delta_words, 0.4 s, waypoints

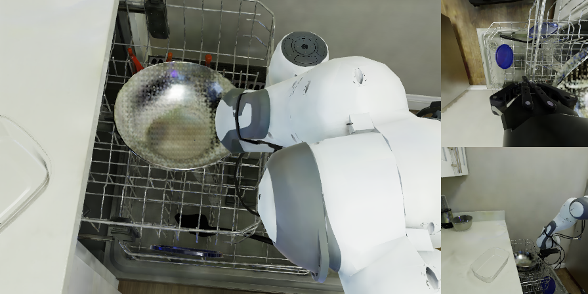R 152 1104 432, 0 100 0, -100 0 8, 0. Camera 852, 3 94 34, 100 -4 0

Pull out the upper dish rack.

R left 69 away 9 tipnear 1 ccw 1 tipright 1
